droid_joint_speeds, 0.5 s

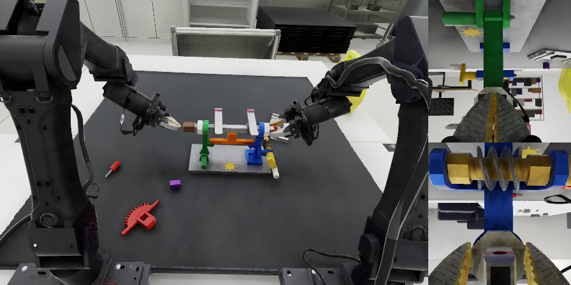R joints -2 118 79 -57 -61 83, 364 -134 130, 0 87 -49, -100 -1 -1, 33. L joints 5 115 79 -56 54 -87, 362 146 130, 1 -81 -58, 100 1 0, 0. Camera -155 38 522, 76 -1 -65, 2 -100 4

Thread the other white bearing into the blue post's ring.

[0.00, 0.00, 0.00, 0.00, 0.00, 0.00, 0.62, 0.00, 0.00, -0.01, 0.01, 0.00, 0.00, 1.00]
